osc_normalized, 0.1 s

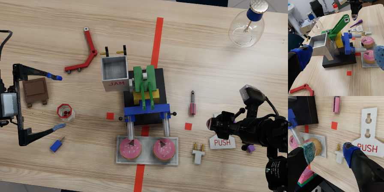R 277 -177 96, 23 55 -80, 7 -83 -55, 40. L 250 172 234, 25 -96 -14, -93 -20 -30, 91. Camera 60 -25 895, 32 4 -95, 12 -99 0

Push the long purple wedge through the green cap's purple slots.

[-0.018, -0.067, -0.026, -0.079, -0.061, 0.057, 0.13, 0.000, 0.000, 0.000, 0.000, 0.000, 0.000, -1.00]
